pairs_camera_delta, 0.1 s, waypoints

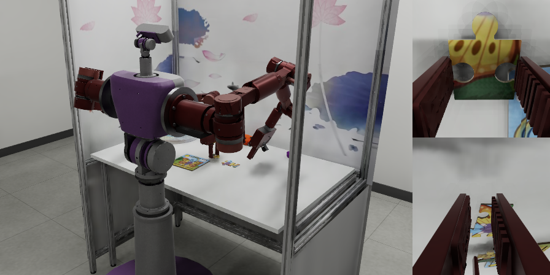R 212 88 2062, -44 80 40, -48 17 -86, 12. L 39 82 2144, -1 94 35, -65 26 -71, 39. Camera 845, 0 -94 -34

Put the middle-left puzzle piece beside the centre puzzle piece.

R: position x=+3 y=-1 z=+1 rotation rx=+0.2 ry=+0.3 rz=-0.1 grip=-1 | L: position x=+26 y=+11 z=-2 rotation rx=+0.2 ry=+0.0 rz=-0.2 grip=-5
